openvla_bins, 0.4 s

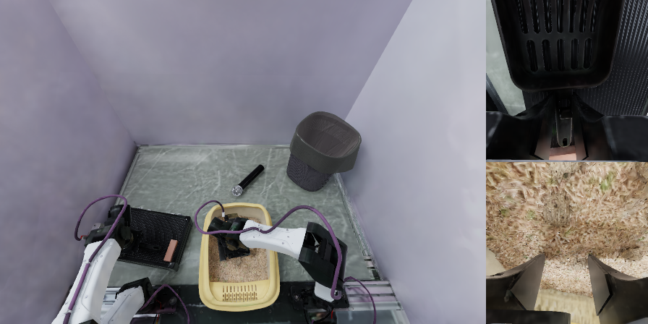R -40 370 762, -13 52 85, 97 -10 21, 61. L -408 314 730, -41 43 80, 15 -84 53, 22. Camera 858, 3 -63 -78

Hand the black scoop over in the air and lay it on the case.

128 128 128 128 128 129 177 128 128 128 128 128 128 131
